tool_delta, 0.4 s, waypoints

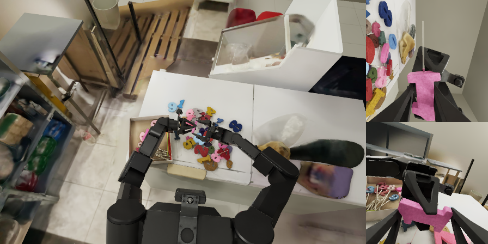R 79 974 478, -94 -1 33, 33 -26 91, 68. L 69 980 483, 100 2 -9, 2 -100 4, 29. Camera 1140, 1 89 47, 100 -1 0

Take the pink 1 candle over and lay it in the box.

R500500500500500500513 L501500499501500500493
